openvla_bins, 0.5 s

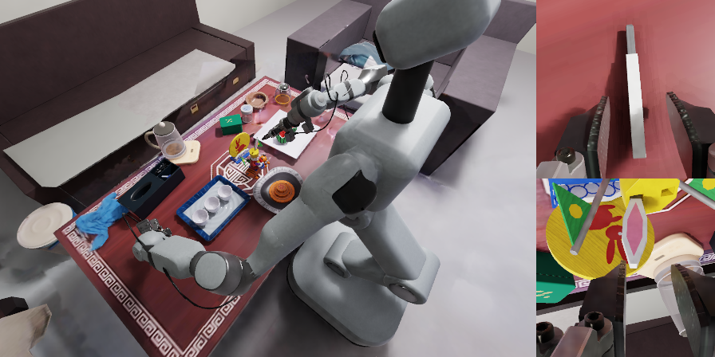R -14 -192 1080, -65 28 71, -51 53 -68, 27. L -474 253 1049, -28 12 95, 84 -44 30, 30. Camera 1035, 0 -56 -83

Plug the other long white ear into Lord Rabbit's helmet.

128 128 128 128 128 128 69 127 131 134 128 128 128 77
